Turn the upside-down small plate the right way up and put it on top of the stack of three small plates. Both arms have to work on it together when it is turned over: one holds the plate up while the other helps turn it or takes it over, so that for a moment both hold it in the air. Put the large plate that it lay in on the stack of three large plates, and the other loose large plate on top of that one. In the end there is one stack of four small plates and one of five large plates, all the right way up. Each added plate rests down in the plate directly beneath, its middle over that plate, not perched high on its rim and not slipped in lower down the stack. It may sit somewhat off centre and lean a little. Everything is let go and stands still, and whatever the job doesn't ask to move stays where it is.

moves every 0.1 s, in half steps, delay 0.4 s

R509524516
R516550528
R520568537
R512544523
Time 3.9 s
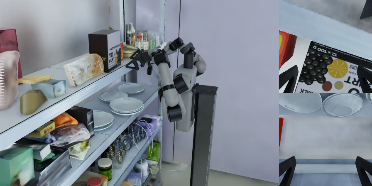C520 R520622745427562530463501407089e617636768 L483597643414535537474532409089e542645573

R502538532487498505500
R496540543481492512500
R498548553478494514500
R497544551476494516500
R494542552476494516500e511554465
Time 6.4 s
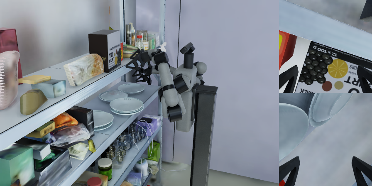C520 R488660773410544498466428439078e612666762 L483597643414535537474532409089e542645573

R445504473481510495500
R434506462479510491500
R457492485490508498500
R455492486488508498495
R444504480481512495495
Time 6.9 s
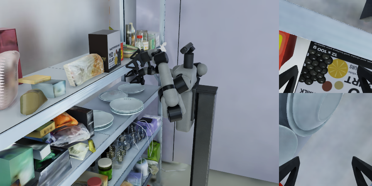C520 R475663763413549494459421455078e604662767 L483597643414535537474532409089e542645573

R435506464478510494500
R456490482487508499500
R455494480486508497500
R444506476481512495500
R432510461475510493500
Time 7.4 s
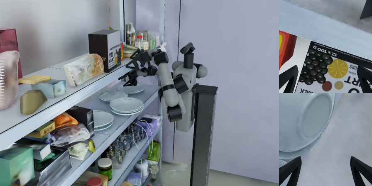C520 R462664756415552494452418469073e591662768 L483597643414535537474532409089e542645573

R455498475486506497500
R454498478488506498500
R446510475485508495500
R441514468482508494500
R458504478488506496500
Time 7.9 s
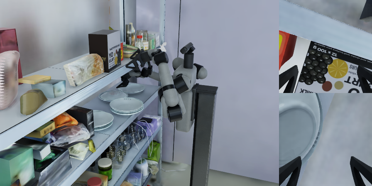C520 R449665750416554493448416484073e577666764 L483597643414535537474532409089e542645573

R466506486495502498500
R469514489
R472516490
R478510488
R480506489
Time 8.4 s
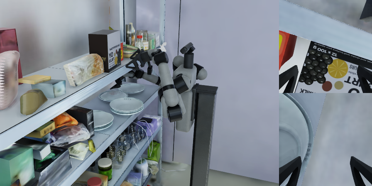C520 R438666747417556493445417494073e566667759 L483597643414535537474532409089e542645573

R484508487
R485508489
R485508489
R485508489
R488506488
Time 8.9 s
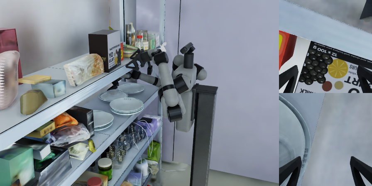C520 R433668746418556493444417495073e561666757 L483597643414535537474532409089e542645573

R494504490
R497504493
R500504494
R500504494
R499504492
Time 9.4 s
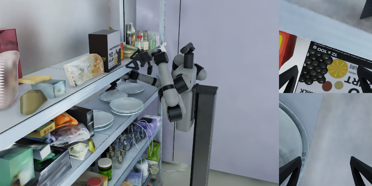C520 R431669745418556493444417495073e559666756 L483597643414535537474532409089e542645573

R500504494
R498504496
R500502500
hold
hold
hold
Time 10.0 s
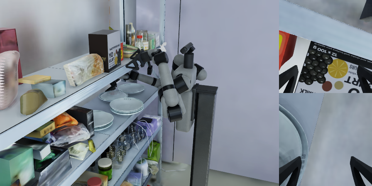C520 R430670745418556493444417495073e559666755 L483597643414535537474532409089e542645573

R504520498
R507540497
R510550498
R512548502
R520532511
R533534517
R542536522
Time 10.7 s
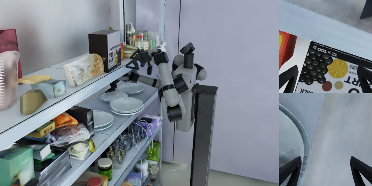C520 R431674744417555492445417494073e560668755 L483597643414535537474532409089e542645573

R545534525500502494500
R544534523497502493500
R543536521497502493500
R530514516499502492500
R517490510499502492500
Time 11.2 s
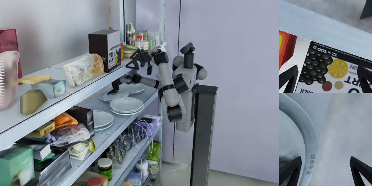C520 R436675746415552493448415493072e565670756 L483597643414535537474532409089e542645573

R531472511499502492489
R547458513498500496489
R563470521497498499489
R572500522497494497500
R572518518498492494500
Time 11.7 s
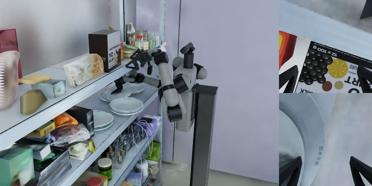C520 R442674747417555492446416493070e571671758 L483597643414535537474532409089e542645573

R572516516497492497500
R573510515497492499500
R571512514497492499500
R572516511497490497493
R574512512496490500493
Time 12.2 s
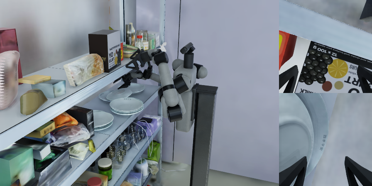C520 R458669752417554487446416492056e586670762 L483597643414535537474532409089e542645573

R570512512496492500500
R563522506495490498500
R555524503497490497500
R546522507497494499500
R529516503
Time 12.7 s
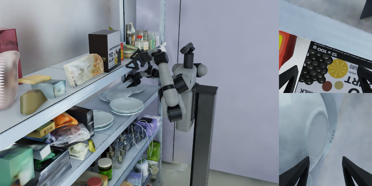C520 R476669757417553481448415490049e601671762 L483597643414535537474532409089e542645573

R513520501496496500500
R504520500
R502522504
R503522497497496499500
R504520500
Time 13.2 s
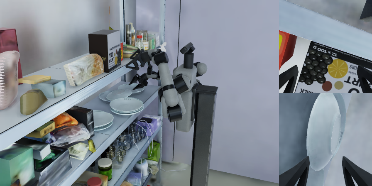C520 R485674758419553475449415487049e609673758 L483597643414535537474532409089e542645573

R503518503
R503518501
R503520501499498498500
R501514502
R501506502e496508495
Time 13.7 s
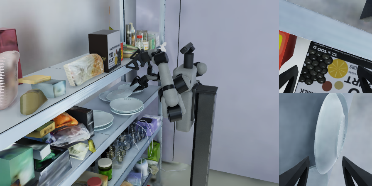C520 R485677758419552472449415488049e610673758 L483597643414535537474532409089e542645573

Re498508494
hold
R502502504
R502504504
R501502502
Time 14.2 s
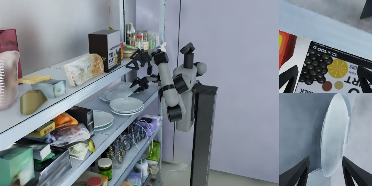C520 R486680757420552471449415488049e610674757 L483597643414535537474532409089e542645573

hold
hold
hold
R490502496
R479506491499500503500
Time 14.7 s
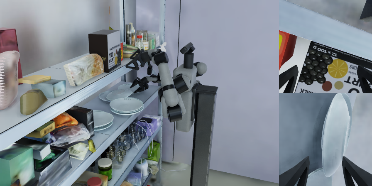C520 R486680758420553471449415488049e609674757 L483597643414535537474532409089e542645573

R472506490
R470504495
R480496498499500503460
R490494502499500503460 Le491506504
R496496502499502503466 Le491506504
R501506502499502498478
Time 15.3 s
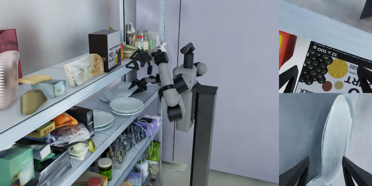C520 R482682756420553470448415488049e607675758 L483597643414535537474532409089e542645574

R503510501498502496478
R503508501499500498478
R500482500495500513490
R497454499493502529490
R495434498491500541490
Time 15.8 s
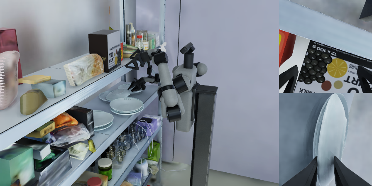C520 R480680756419550470451414488023e605675758 L482596643414535537475532409089e541646574

R495428498491500541482
R494426496491500541486
R493422499492500542489e481532469
R496422495490498543491e476530469
R498422496487500542493
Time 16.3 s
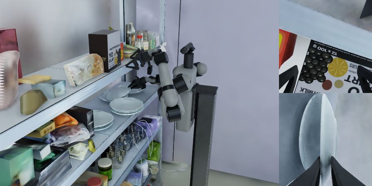C520 R479671755410530468470405494012e605679754 L483596643414535537474532409089e541646574

R500436496479494522493 L510506513493506499500
R501452491470486502494 L519512525488510498500
R501464491468482492494 L522514532484514498491
R502468495468484490494 L523514534484514498491
R501468497468484490494 L525512533485514500490
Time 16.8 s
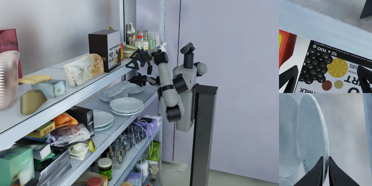C520 R479659756405503468495400505008e603684749 L483597643414536537474532409089e541645574

R500468496468484490494 L524512531485512500500
R500466496468484490494 L525512533485512500493
R502468495467484488494 L525512533485514500495
R502468495467484488494 L525514533483514501492
R502468495467484488494 L524514531482514499495
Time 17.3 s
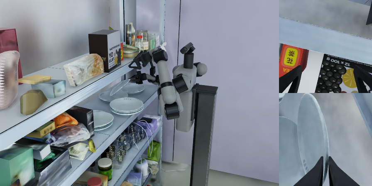C520 R479657755411504454479407532008e602681752 L488601651420543542464522409076e538641574

R502468495466484490494 L525514533482514499493
R503470497468484490494 L525512533485514500500
R505472496467484488494 L525512533485514500493
R505470496467484488494 L525514533484514498495
R506472493467484488494 L525514533484514498492
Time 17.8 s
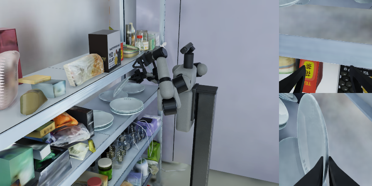C520 R480654753419502442461424553008e601678756 L494605659427551545453510412064e535635574

R506474493467486488494 L523516534484514498495
R508474492467486488494 L523516534484514498494
R510476492465484489494 L523516534484514498500
R512480488466484486494 L524516536484516498495
R514482488466484486494 L524516536484516498500
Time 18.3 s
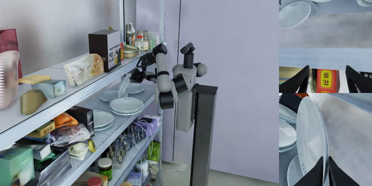C520 R482652752427495432443449565008e601676758 L500608667432558546444501417052e531627575

R525488481466484486494 L524516536486516497495
R532486474467484488494 L523514534486516497500
R539492469467486488494 L523514534484514498495
R541498468466486486494 L524514536484514498500
R544502466466484486494 L524512536486514497500
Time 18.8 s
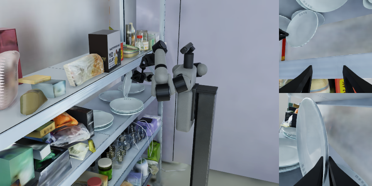C520 R485652749435484426429479567008e603676757 L505612675439565546435491425045e527617578

R546506466466484486494 L521510535488514496500
R546504466467484488494 L521510535488514496495e495442524
R546504464466484486494 L521510535486516497495e496440528
R546504466466484486494e541496483 L523508534486516502494
R546506466466484486494e542492482 L521512535485514500500
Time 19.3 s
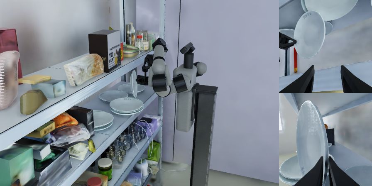C520 R496655741441472425420509559008e611678753 L511617683446572543426483435040e524605583

R528500478479490491494 L509502522492508501500
R525498481482492494494 L507504521492508501500
R526494480480490493494 L509502522494508500500
R529496477477490492494 L510504524493508499500
R516494487488494496494 L504500514496506500500
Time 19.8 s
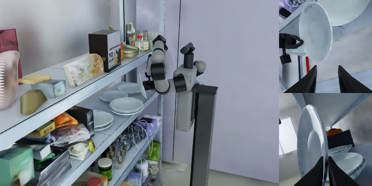C520 R505659734445460426417533544008e620678748 L516620690453578540419479445032e522595589

R513490490491496499494 L503500512496506502494
R513488490489494500494 L504500514496506502494
R515490489487494499494 L504500516
R513492490488494498494 L504498514498504501500
R513490490488494498494 L503498512498504501500
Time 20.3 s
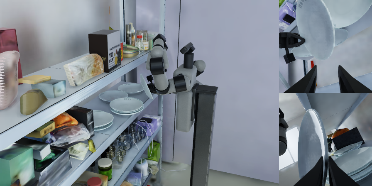C520 R510661730446455429417544535008e625678744 L518622693456581538416477451029e521589594

R513488490488494498494 L503496512498504501500
R511488491491496499494 L503498512498504501500
R508488492494496500494 L502496510
R503486497 L500496506
R502484499 L498494505
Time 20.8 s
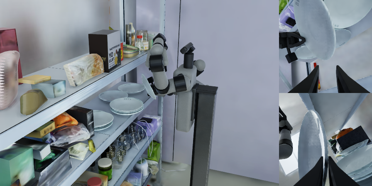C520 R514663728447451431418551527008e627678742 L519623695457583536414475455026e521586597

R502484499 L498494505
R502484499 L498494505
R500484500
R500488500
R500492500
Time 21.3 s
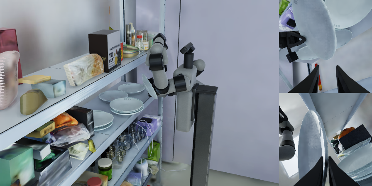C520 R515663727447450432419553525008e628678741 L519623696457583536414475456026e521585598

R500496500
hold
hold
hold
hold
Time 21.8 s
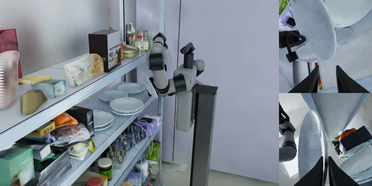C520 R515661727448449432418552524008e628678742 L519622697457583536414475456026e520587598

L492520490503496486500
L483540479508492473500
L475554471510488466500
L480552474509488470500
L487534484508492477500
L490530496504496488500
L491530504
L496530506
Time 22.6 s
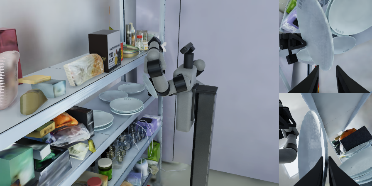C520 R515661727448449432418551524008e628678742 L516629693470587539413493450026e518594593

L500520504e489516505
L500516504e489518505
L495516504
L494516507
L496514506
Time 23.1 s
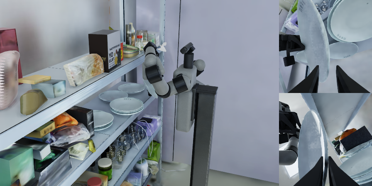C520 R515661727448449432418551524008e628678742 L514635693474588540414498449026e516600591

L499516507
L498512505
L501510502500498500474
L503506501500498500474
L504506498500500500487
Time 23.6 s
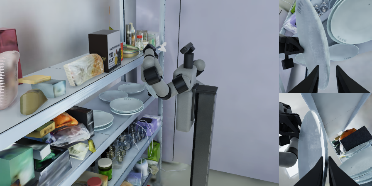C520 R515661727448449432418551524008e628678742 L513637694474588540414498449026e515602592

L502504499499500498494
L502504499499500498494
L502504499499500498494
L502502499
L502502499
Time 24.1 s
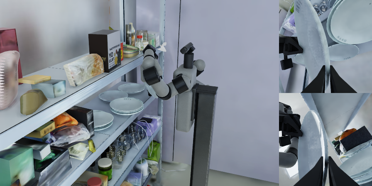C520 R515661727448449432418552524008e628678742 L513638695474588540414498448007e514602593

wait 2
R500500500500500500518
R500500500500500500518
R500500500500500500515
L499494503
L499492503
L499494503
L498494501
R510512513 L498496501
R520522526
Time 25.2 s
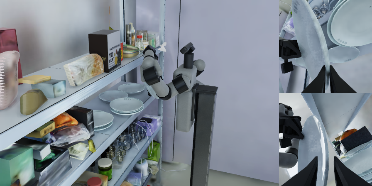C520 R515661727448448432417551524024e628678742 L513640694474588539414498449006e515603592

R527532539 L479504481510488494494
R530536540 L457510459520476485494
R519524525 L466514466514480488494
R489512511517502504500e486510502 L464518465512482488494
R467504503531502511500e466512518 L459518459516478487494
R470496506524502510500 L464514465513482490494
R471496508524504510500 L468518464512484488494
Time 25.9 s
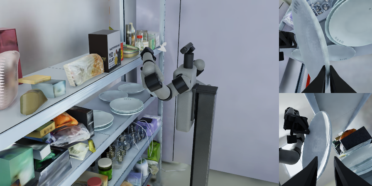C520 R520665734449448432417550524024e629677741 L509639691476586545420508441006e517610587

R463504509531506511500 L463520457516480487494
R469500509524504510500 L466516464512482488494
R469498509525502509500 L468516464512484488494
R463508509530504509500 L461516458514482488494
R467504509525504509500 L462512460515482489494
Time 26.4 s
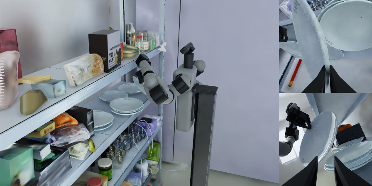C520 R513666735451460423414537536024e624678745 L499643681477582552434526430006e525625578

R470502512524504510500 L464518461513482490494
R469508513527504508500 L463520457516482487494
R472510512525504507500 L460516456516482487494
R478502509528504510500 L462520455514482488494
R482508508530504509500 L464522454516482487494
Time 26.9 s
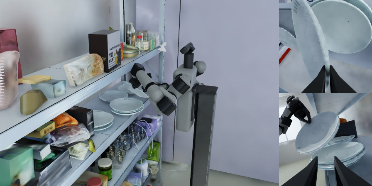C520 R506666737452472417412521543024e617677751 L490646672477579557448540424006e534637573

R486508508525504509500 L463520457515482489494e523544499
R486504508524504510500 L464520454515484489494e520546500
R486508508525506509500 L464510456513484495494
R486508508525506509500e496484517 L463500459515484494494
R488506507525504509500e497482519 L458518452515482489494
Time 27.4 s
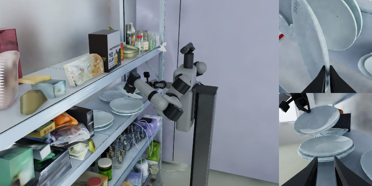C520 R502667738452486413412505548024e613675755 L480651661476573563467555423006e541644572

R488506507527504508500 L461524453517484489494e511534506
R486508508527504508500 L460526450517484489494e508538510
R486506508528504510500 L458516450514482492494
R486504508526504511500 L456502451515482494494
R486504508526504511500 L459514454516484491494
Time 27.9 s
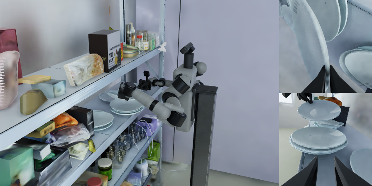C520 R499669740449502414414487550024e612673758 L470657648473568569488568428006e546652572

R486504508526504511500 L458518452516484491494e495522509
R486502508528502510500 L458516452516484491494e491522510
R488504507528502510500 L457510453514484492494
R486504508527504513500 L454508452515484494494
R486504508526504511500 L456510456517484493494
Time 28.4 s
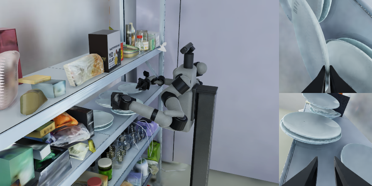C520 R496671741446515417417471548024e610671760 L460663636468563571506576435006e547657573

R487504510526504511500 L458512457516484491494
R484504509531504513500 L474500480507492497494
R483506511537504515500e497482514 L489486500
R483504511539504516500e498480516 L500478515502504506494
R481504512541504515500 L500480515502504506494
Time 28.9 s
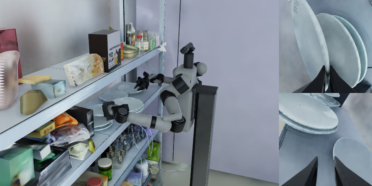C520 R493673743442530424422452540024e609669762 L448672620462557573527582449006e546660575

R481506512541504515500 L500480515502504506494
R481504512539504516500 L500480515502504506494
R483504511539504516500 L500486511
R485504511539504516500 L500490504
R484506509539502516500 L501494502
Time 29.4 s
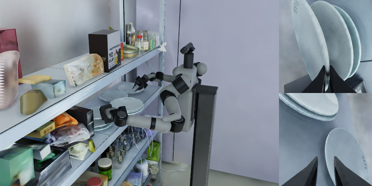C520 R489675746435545439430433524024e609666764 L446672619461557572529582451006e545660575

R486508508539502516500 L501496502
R487516505524502510500
R488522498508500503500
R490524502
R490516508 Le496508506
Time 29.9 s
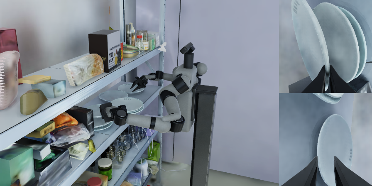C520 R485677750426554459441419500024e608665765 L446670620460556573527583451006e545660575

R491512504 Le496508506
R493514503
R493512503 L502508499
R493510503 L502508499
R493508503 L502506499
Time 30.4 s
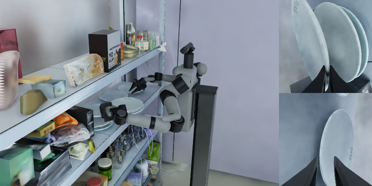C520 R483682749426555461441419498024e607665765 L446669620460555573526583451006e544660575

R494502502 L501504497
hold
hold
hold
hold
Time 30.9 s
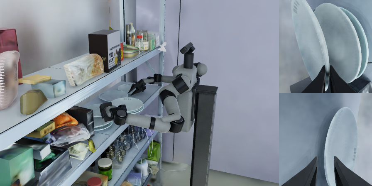C520 R481685750426555461441419498024e606665765 L446670620461556573527583451006e544660575

hold
hold
R488514503 L493522494497500503494
R476526506 L488544488497498508494
R470526506 L488550486498496505494
R465514504 L492536486
